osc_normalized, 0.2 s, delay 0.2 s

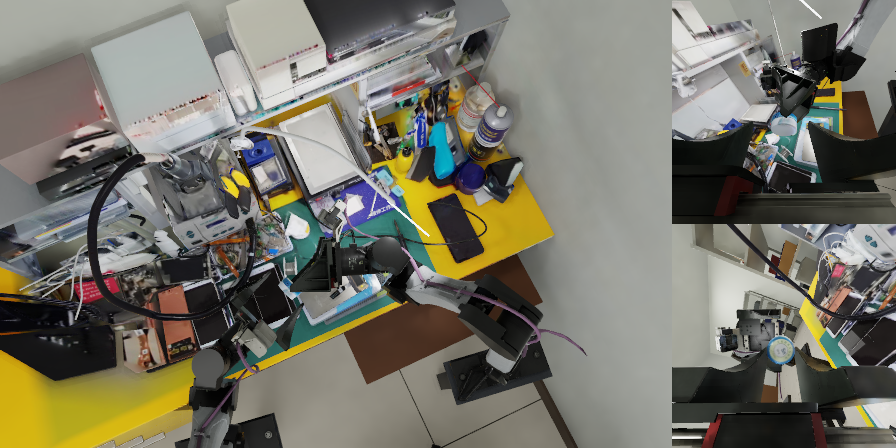R 265 76 227, 18 98 10, 34 3 -94, 42. L 252 104 239, 47 -87 13, -81 -48 -32, 87. Camera 22 52 1463, 26 -7 -96, -27 -96 -1

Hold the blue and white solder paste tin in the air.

[-0.003, 0.003, 0.000, 0.000, 0.000, 0.000, 1.00, -0.004, 0.000, -0.007, 0.000, 0.000, 0.000, -0.65]
